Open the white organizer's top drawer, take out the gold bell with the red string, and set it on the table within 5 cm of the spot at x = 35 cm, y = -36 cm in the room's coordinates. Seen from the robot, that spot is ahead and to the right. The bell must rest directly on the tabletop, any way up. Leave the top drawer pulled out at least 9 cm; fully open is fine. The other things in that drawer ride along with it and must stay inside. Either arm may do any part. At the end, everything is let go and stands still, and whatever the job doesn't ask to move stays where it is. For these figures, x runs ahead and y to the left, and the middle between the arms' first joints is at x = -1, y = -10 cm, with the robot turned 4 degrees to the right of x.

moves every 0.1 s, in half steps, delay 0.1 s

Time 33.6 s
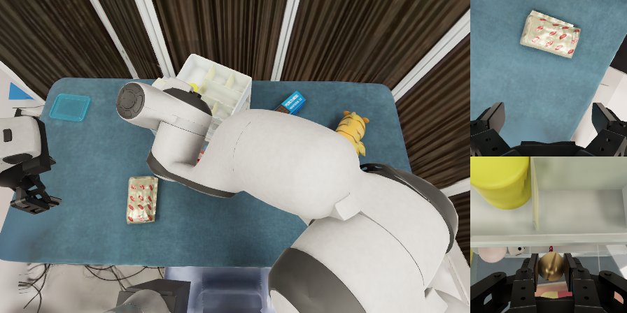C569 R467677348519591537588500453025e534571250 L403632285499600502536502407085e437557169

R501502497
R501502497
R503502497
R503502497
R499482492
R497464488
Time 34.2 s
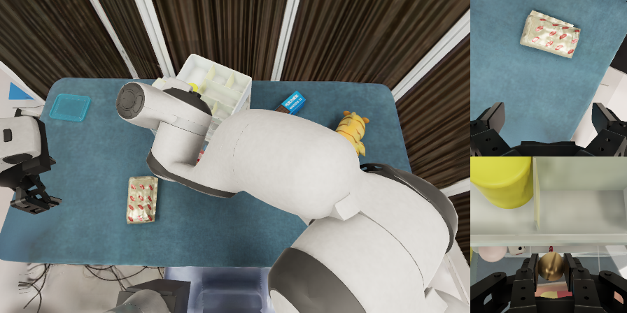C569 R467677348519591537589500454025e534571250 L403632285499600502536502407085e437557169

R494422479
R491384473
R497350467
R503330460
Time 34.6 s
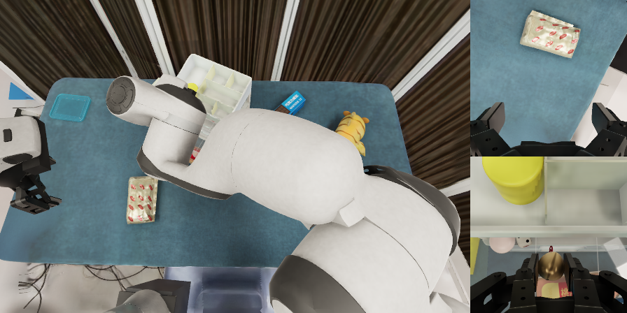C569 R464670346519592535589499455025e534569248 L403632285499600502536502407085e437557169

R533358450501502502490
R561394443497502503490
R587432439495502504490
R582466447494502502490
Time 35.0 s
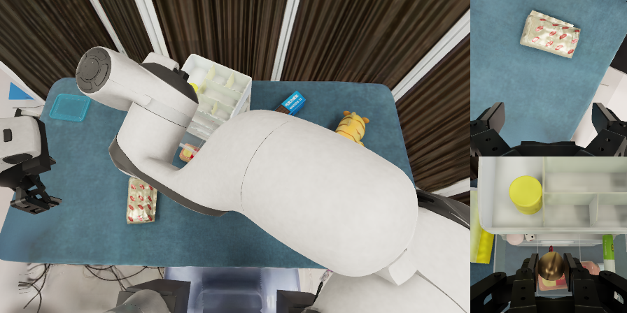C569 R465650342518592534589500455025e537562239 L403632285499600502536502407085e437557169

R588482445494502502490
R589488442495502504490
R595488437496502506490
R585486444
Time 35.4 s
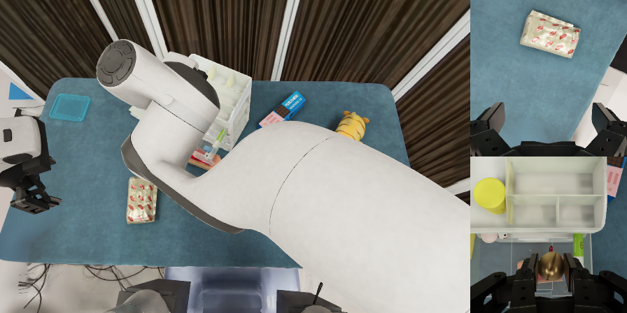C569 R476648336517594529589498454025e542556231 L403632285499600502536502407085e437557169

R591488443500502504490
R594492440498502505490
R602496437497502508490
R588496447499502507490
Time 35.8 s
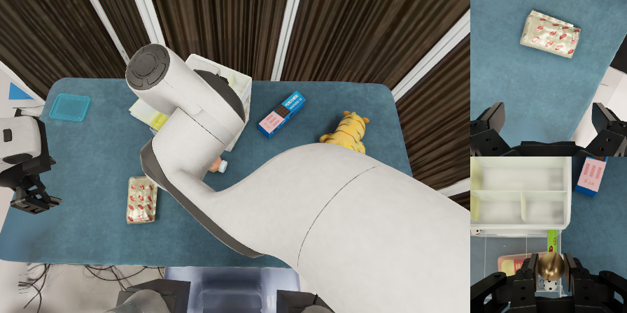C569 R486649330516595525589497455025e545552223 L403632285499600502536502407085e437557169

R591502448500502506490
R592510445500504506490
R597518441499504507490
R585514450500504506490
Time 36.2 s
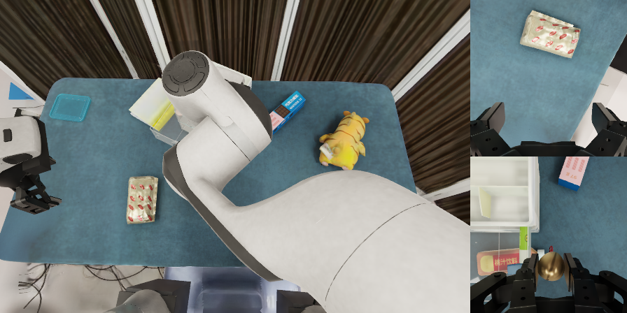C569 R497651325514597522589497455025e547550215 L403632285499600502536502407085e437557169

R586520452500504506490
R584526453500504506490
R589534449499504507490
R577526456500504506490
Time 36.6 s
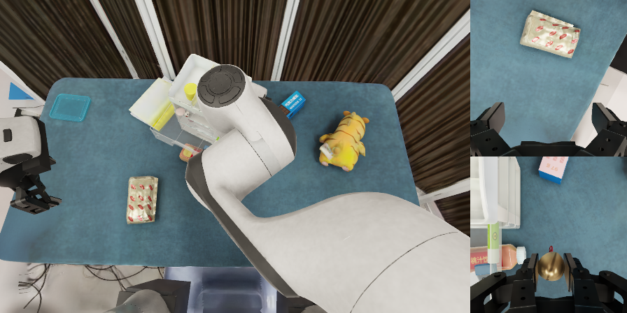C569 R507656319512598518589497455025e549549210 L403632285499600502536502407085e437557169

R579528455500504506490
R581530454500504506490
R585534450499504509490
R575526456501504508490
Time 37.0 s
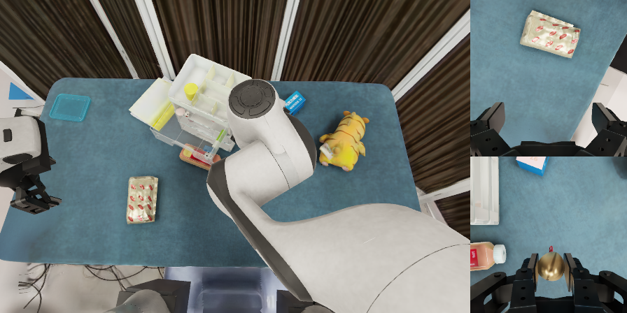C569 R516662315511598514589497455025e550548207 L403632285499600502536502407085e437557169

R577528456500504506490
R578528453500504506490
R582534452500504506490
R571526458501504508490
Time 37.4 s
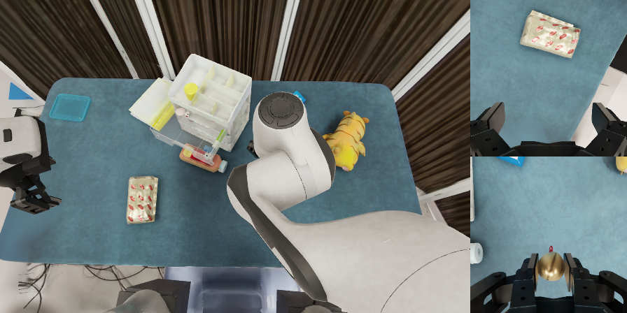C569 R526669310509599510590496456025e552548206 L403632285499600502536502407085e437557169

R573528457501506508490
R574530455501506508490
R582534452500506506490
R571526456502504506490
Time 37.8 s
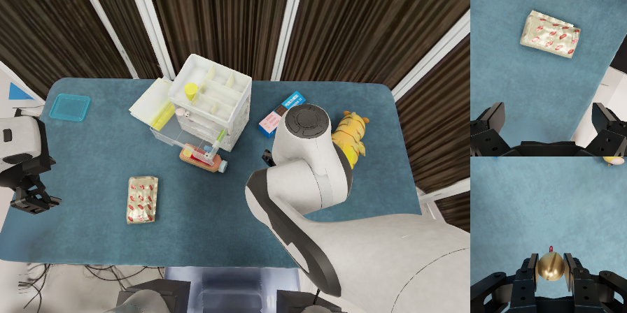C569 R536675305506600506590497456025e553548205 L403632285499600502536502407085e437557169

R571530456502504506490
R569532457503504507490
R574540455503506507490
R564534461502506506490
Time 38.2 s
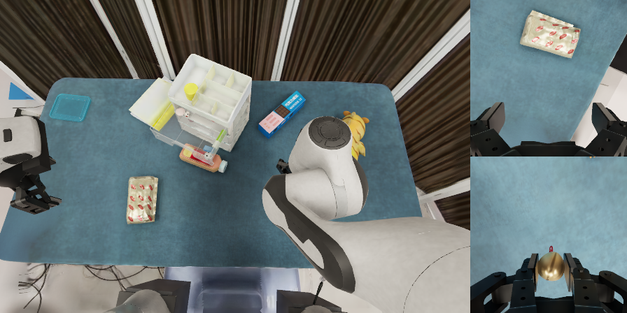C569 R545682301505600503590497456025e554548206 L403632285499600502536502407085e437557169

R562542462500506506490
R558552463499506507490
R561564464497504508490
R553558470499506507490
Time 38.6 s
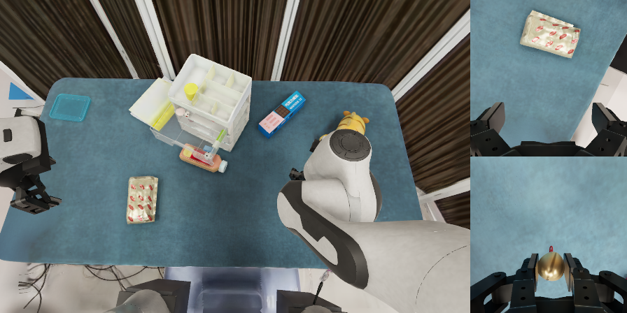C569 R554688296503600501590497456025e556548208 L403632285499600502536502407085e437557169

R541570479500506506490
R528580484502506504490
R519582488503504503490
R515576490503504503490
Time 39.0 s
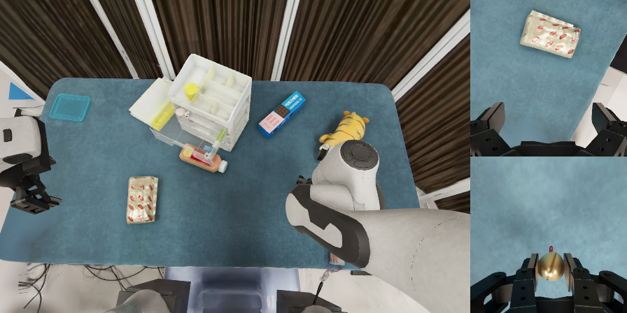C569 R559698293501600499590498456025e558549216 L403632285499600502536502407085e437557169

R514568492503504501490
R513550495504506500490
R513534499504506500490
R514520503504506500490
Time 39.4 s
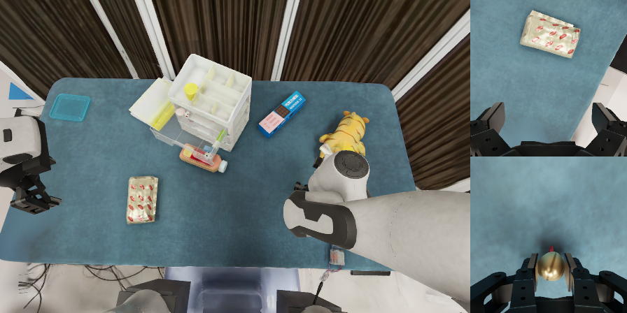C569 R559708291500600498590499456025e559553227 L403632285499600502536502407085e437557169

R513512505506506500490
R514504507506506500490
R514500507506504500490
R513498505506504500490
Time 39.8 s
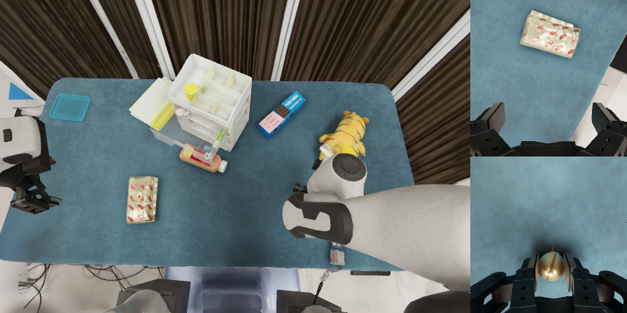C569 R559711291500600498590499456025e559554230 L403632285499600502536502407085e437557169

R513498505504504500490
R515498505504504500490
R514498503504504500490
R512498504504504500519
R509500501502504499519
R503500497502502499519
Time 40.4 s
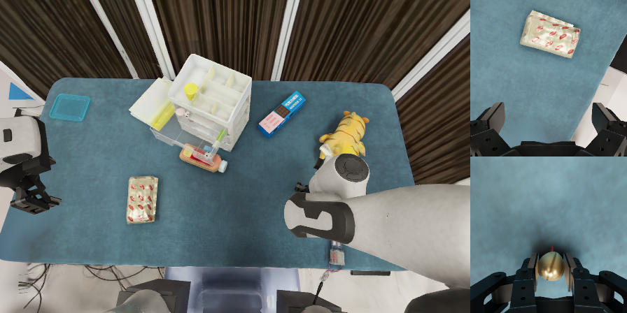C569 R561710292500600499589499455029e559554230 L403632285499600502536502407085e437557169

R498500496500502500512
R496500495
R496500495
R496498495
R496498495
R496498495
R495498498
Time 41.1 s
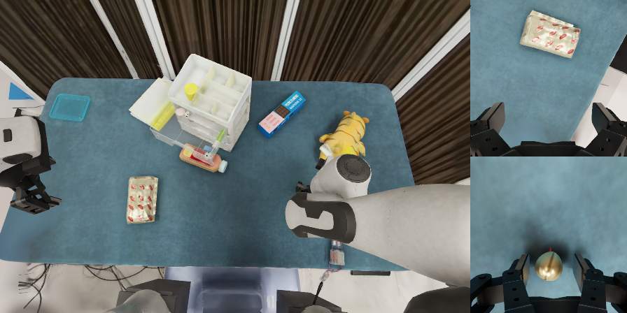C569 R561711292500600500589500454044e559554230 L403632285499600502536502407085e437557169

R495498498
R496478500
R498458501
R500422500
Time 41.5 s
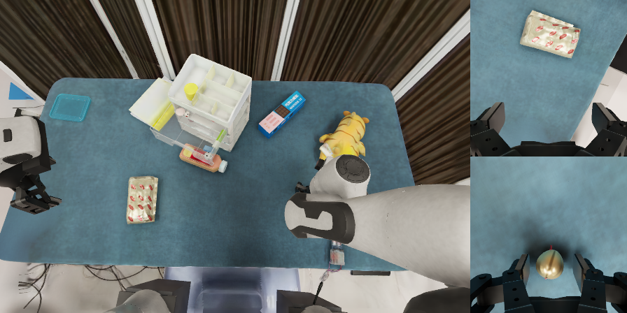C569 R561711292500600500589500454044e559554229 L403632285499600502536502407085e437557169

R501388497
R500376496
R498376496
R499410492
